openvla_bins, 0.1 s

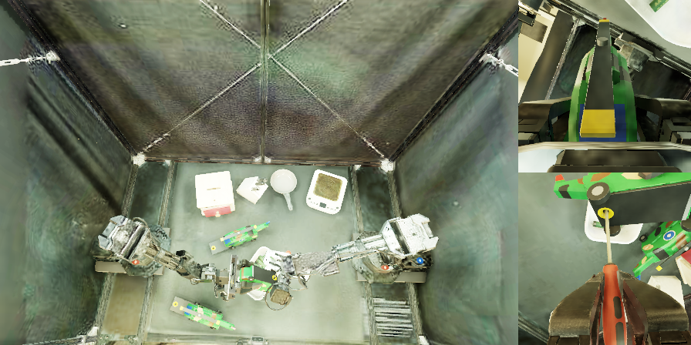R 77 308 978, -14 31 94, -92 -39 -1, 13. L 2 365 1015, 99 9 7, 0 -62 78, 52. Camera 1244, 0 -43 -90

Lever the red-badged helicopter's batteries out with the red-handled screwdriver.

128 128 128 128 128 128 0 129 127 128 128 128 127 44
